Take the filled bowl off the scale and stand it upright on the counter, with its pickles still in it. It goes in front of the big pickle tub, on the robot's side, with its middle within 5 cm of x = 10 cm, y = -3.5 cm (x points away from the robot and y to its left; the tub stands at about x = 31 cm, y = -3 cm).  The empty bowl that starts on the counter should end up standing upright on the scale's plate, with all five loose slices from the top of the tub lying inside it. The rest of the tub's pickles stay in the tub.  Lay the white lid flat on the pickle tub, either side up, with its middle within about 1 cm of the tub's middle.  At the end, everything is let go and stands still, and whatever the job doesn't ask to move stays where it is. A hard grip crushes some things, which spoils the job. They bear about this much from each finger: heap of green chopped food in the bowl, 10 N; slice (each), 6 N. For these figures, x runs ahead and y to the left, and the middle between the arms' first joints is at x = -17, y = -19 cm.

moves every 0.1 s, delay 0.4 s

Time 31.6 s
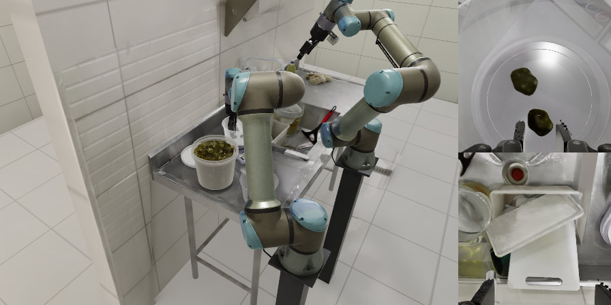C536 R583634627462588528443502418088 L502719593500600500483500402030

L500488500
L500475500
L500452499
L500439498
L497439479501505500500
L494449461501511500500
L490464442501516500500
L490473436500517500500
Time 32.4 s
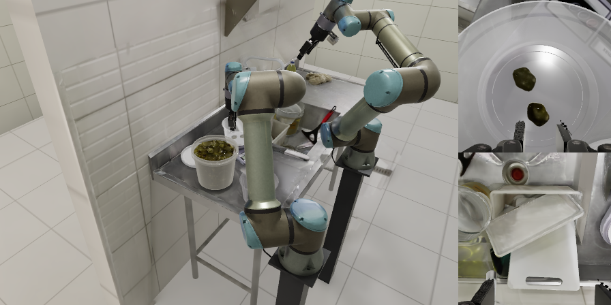C536 R583634627462588528443502418088 L502706592500600499483499402030

L489481432500517500500
L490482432500516500500
L489489431501517500508
L490495430501517499508
L489501430501518499507
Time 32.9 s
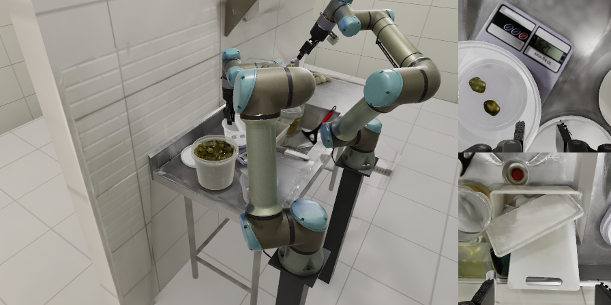C536 R583634627462588528443502418088 L499689568500600500461499408030

L490503430500517500500
L490505433500517500500
L490505436500516500500
L492504451501512500500
L495502465501508500500
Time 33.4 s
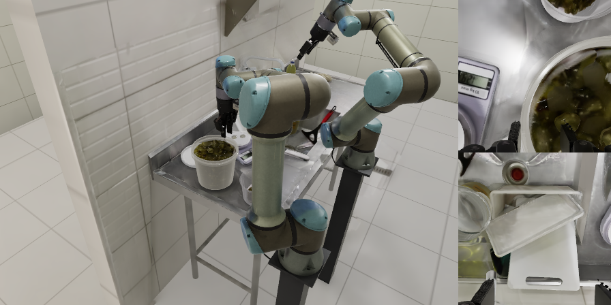C536 R583634627462588528443502418088 L494688536500600500437500422038

L498501484500504500500
L499500493
hold
hold
hold
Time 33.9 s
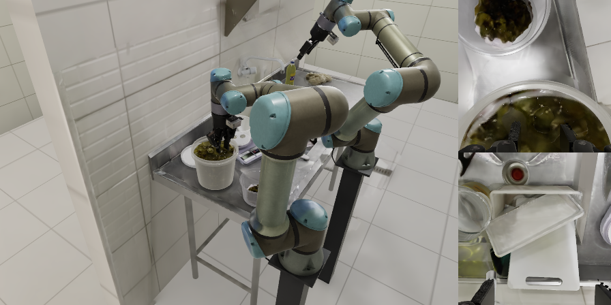C536 R583634627462588528443502418088 L491690516500600500424500435038

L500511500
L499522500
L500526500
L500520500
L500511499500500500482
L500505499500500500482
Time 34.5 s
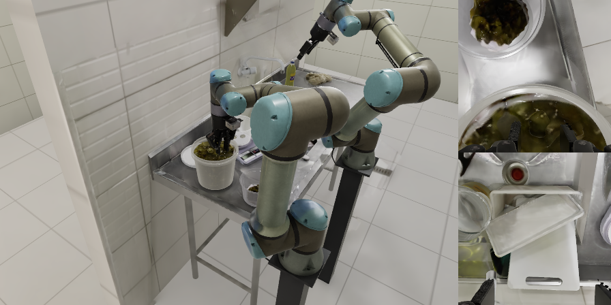C536 R583634627462588528443502418088 L491693516500600500424500435038

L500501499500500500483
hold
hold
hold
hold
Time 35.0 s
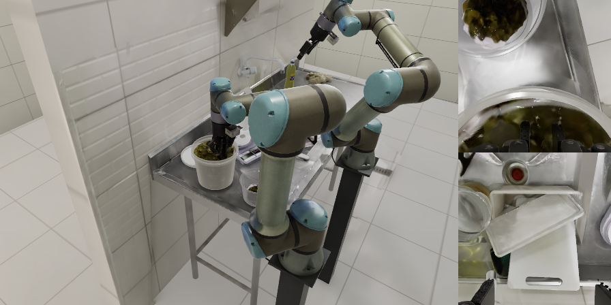C536 R583634627462588528443502418088 L491698516500600500424500435019

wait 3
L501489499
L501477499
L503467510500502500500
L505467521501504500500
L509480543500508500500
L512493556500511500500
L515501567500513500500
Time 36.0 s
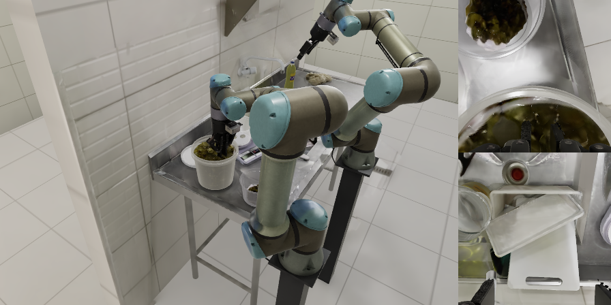C536 R583634627462588528443502418088 L491691516500600500424500435020

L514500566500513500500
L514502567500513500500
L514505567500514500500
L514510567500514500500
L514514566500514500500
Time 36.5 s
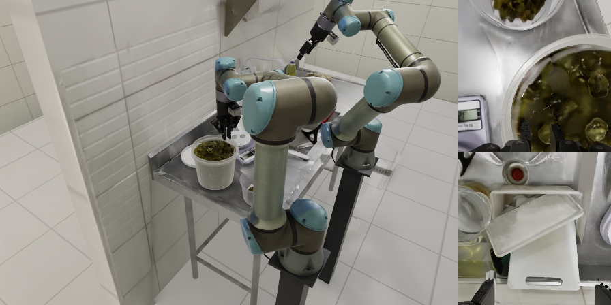C536 R583634627462588528443502418088 L496686541500600501414500449020

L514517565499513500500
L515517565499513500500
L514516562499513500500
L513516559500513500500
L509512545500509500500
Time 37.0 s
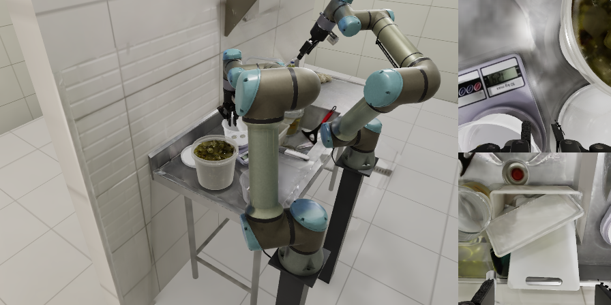C536 R583634627462588528443502418088 L502690572500600501405500469020

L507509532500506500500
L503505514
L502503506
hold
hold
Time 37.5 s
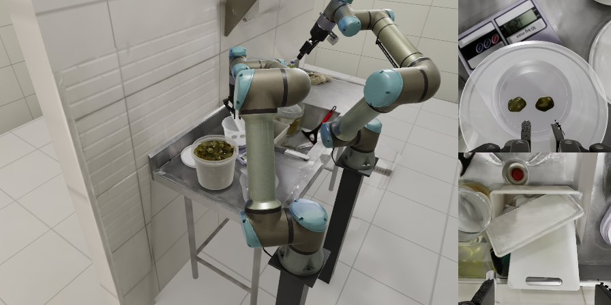C536 R583634627462588528443502418088 L507696596500600500401500485020

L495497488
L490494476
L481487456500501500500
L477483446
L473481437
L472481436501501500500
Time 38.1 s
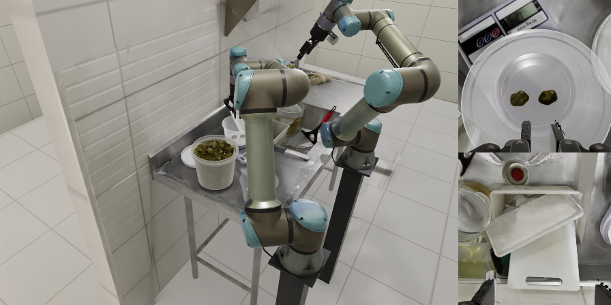C536 R583634627462588528443502418088 L506696594500600500401500486020

L471483434500501500518
L472485435500501500518
L472494434500501500517
L472501433
L473506435
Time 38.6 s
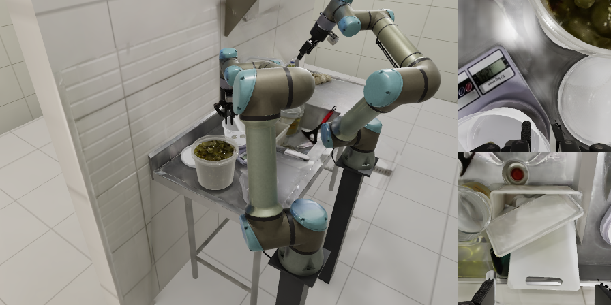C536 R583634627462588528443502418088 L495689566500600500401500488020

L474506438
L480505453500501500500
L485503466
L493501484
L497500493
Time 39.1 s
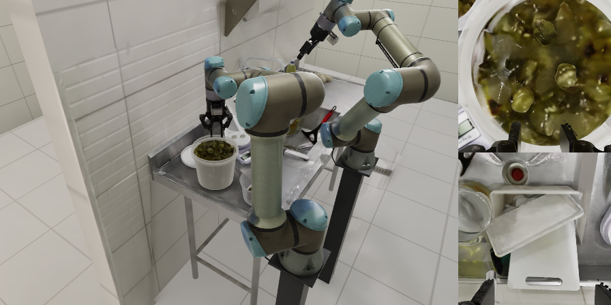C536 R583634627462588528443502418088 L482689536500600500401500489038

hold
hold
L500511500
L500522500
L501525500
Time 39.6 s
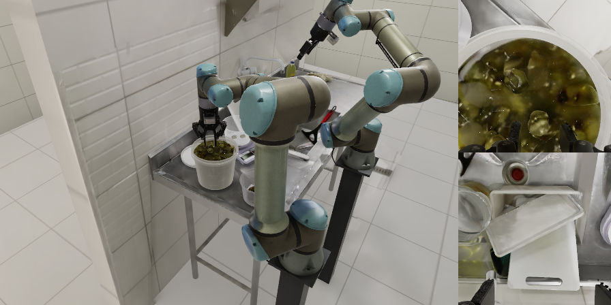C536 R583634627462588528443502418088 L478690528500600500401500490038

L501521500
L500511500500500499482
L500506500500500499482
L500501500500500500483
hold
hold
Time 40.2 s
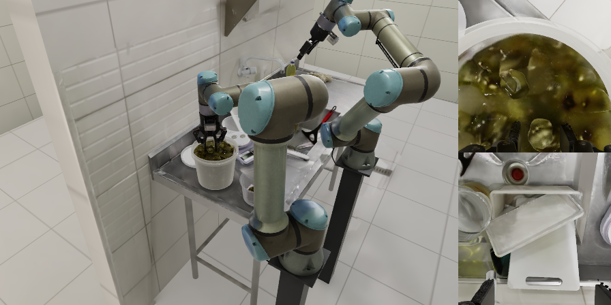C536 R583634627462588528443502418088 L479698528500600500401500490037

hold
hold
L500487500
L500473500
L506465513500504500500
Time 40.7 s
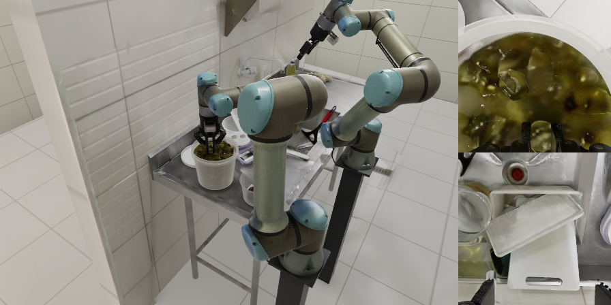C536 R583634627462588528443502418088 L478698528500600500401500490019

L512468526500507500500
L522482547500513500500
L527494559500517500500
L532503567500520500500
L532505567500519500500
L532512565500519500500
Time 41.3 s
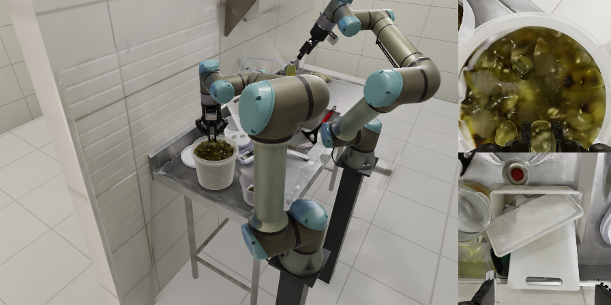C536 R583634627462588528443502418088 L482686536500600500400500498019

L531518565500519500500
L529522562500519500500
L528522560500518500500
L522518546500514500500
L516513534500510500500
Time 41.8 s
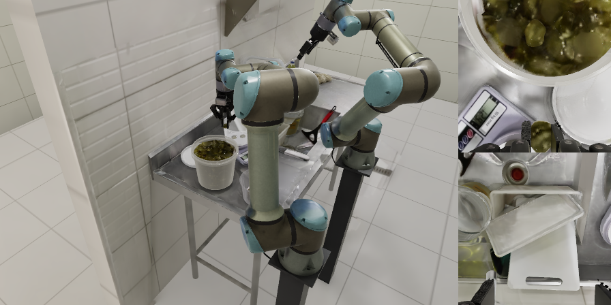C536 R583634627462588528443502418088 L497690567500600500404500529019

L508506516500504500500
L504503507
hold
hold
hold
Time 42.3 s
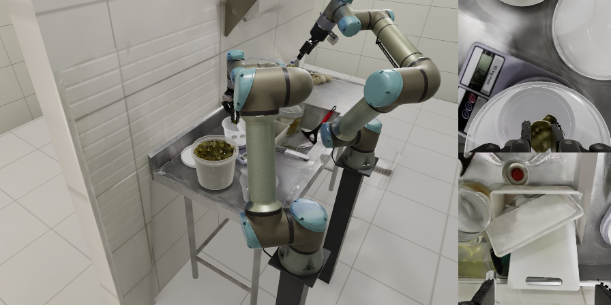C536 R583634627462588528443502418088 L506697586500600500412500547019

L500515500
L500530500
L500548500
L500554500
L500547500
L501535500
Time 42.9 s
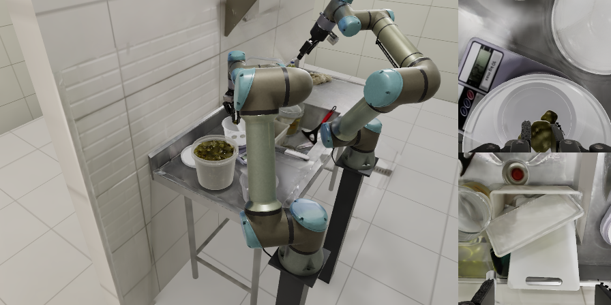C536 R583634627462588528443502418088 L506701586500600500412500547019

L501517500500500500507
L500508500500500500507
L500501500500500500507
hold
hold
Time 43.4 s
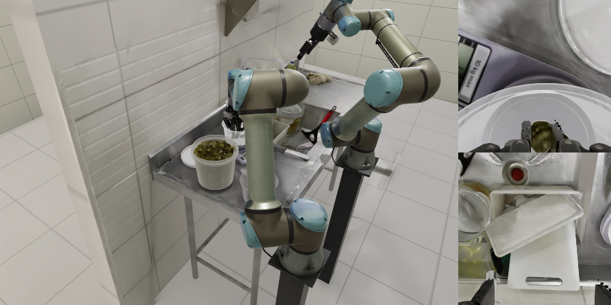C536 R583634627462588528443502418088 L506720586500600500412500547020

hold
L500487500
L500474500
L499451499
L498438498
L492437480500496500500
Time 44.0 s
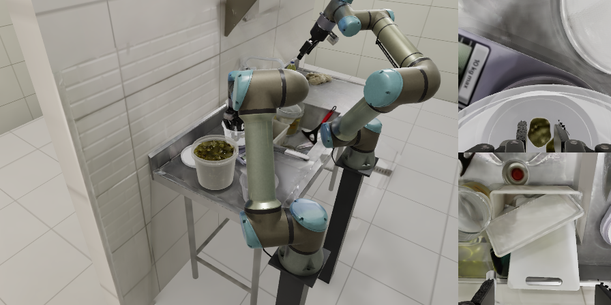C536 R583634627462588528443502418088 L506720586500600500412500547026

L486446463500493500500
L481461445500489500500
L479470440501488500500
L478481434500487500511
L477486433500487500511
